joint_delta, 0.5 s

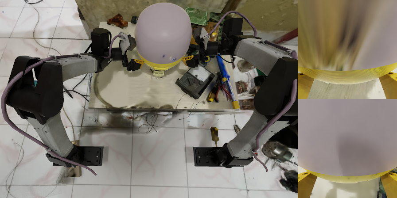R joints -2 124 87 -27 -62 -60, 471 -174 119, 23 88 -41, 97 -26 0, 94. L joints -15 127 75 19 54 26, 469 44 98, 27 -91 -32, -96 -29 1, 94. Camera 91 -4 644, 27 0 -96, 0 -100 0

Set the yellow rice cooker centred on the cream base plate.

R531521472537406461501 L472515480568561515500
